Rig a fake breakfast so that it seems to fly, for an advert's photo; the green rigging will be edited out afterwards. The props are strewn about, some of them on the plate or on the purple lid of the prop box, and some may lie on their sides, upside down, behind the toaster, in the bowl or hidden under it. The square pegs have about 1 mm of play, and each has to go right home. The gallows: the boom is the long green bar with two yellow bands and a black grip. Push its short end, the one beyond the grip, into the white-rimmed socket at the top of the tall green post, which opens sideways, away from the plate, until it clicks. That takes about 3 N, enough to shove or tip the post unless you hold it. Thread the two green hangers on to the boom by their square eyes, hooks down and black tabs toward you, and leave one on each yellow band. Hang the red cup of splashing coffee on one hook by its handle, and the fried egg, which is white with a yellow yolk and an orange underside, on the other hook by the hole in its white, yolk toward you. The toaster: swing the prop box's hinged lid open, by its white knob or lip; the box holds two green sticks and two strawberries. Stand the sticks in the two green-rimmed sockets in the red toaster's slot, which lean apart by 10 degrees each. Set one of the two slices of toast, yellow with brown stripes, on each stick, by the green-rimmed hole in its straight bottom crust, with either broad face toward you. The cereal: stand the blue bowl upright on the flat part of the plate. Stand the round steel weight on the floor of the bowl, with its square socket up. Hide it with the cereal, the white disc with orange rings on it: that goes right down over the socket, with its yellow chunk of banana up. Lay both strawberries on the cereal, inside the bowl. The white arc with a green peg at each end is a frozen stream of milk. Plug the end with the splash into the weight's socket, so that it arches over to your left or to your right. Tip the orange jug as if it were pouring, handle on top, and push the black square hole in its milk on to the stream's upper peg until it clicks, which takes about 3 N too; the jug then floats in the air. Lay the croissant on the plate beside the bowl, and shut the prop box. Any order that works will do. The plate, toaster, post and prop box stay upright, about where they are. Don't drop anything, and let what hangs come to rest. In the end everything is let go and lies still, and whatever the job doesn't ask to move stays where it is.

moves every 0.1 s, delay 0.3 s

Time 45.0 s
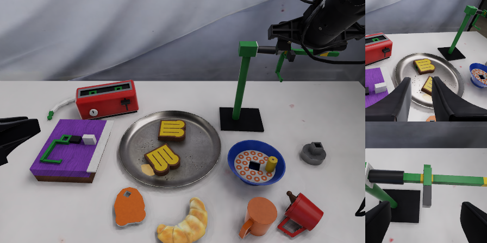C543 R559563371502577564600499498071 L441564319553532579585477453020

R483531456490464470500
R487531454490462470500
R489530454490462471500
R492529454490461471500
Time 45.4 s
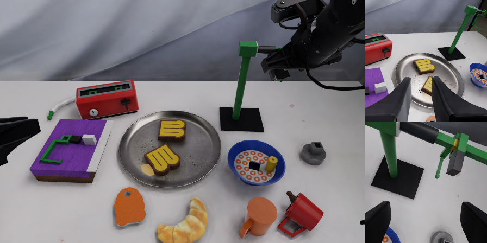C543 R554570361503582558594478527071 L441564319553532579585476453020

R494528454491460472500
R498528453491460472500
R500528453490460473500
R502527454490459474500
